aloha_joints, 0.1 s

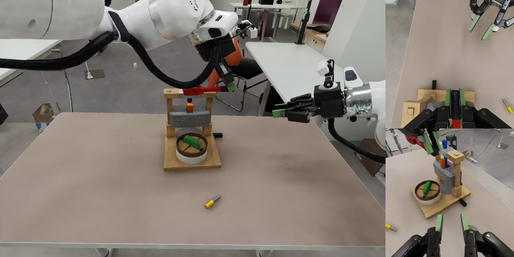R joints 70 -73 -76 -158 -32 161 -42, 466 -277 221, 42 79 -44, 88 -47 0, 28. L joints -81 19 47 -89 -39 122 61, 505 -128 281, 8 -50 -86, -99 -16 0, 16. Camera -78 -1 563, 79 -2 -61, -1 -100 3
[-1.418, 0.326, 0.821, -1.562, -0.684, 2.128, 1.061, 0.20, 1.216, -1.272, -1.328, -2.764, -0.558, 2.804, -0.726, 0.35]

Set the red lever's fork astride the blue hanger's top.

[-1.317, 0.416, 0.801, -1.442, -0.759, 2.049, 1.128, 0.00, 1.216, -1.272, -1.328, -2.764, -0.558, 2.804, -0.726, 0.34]
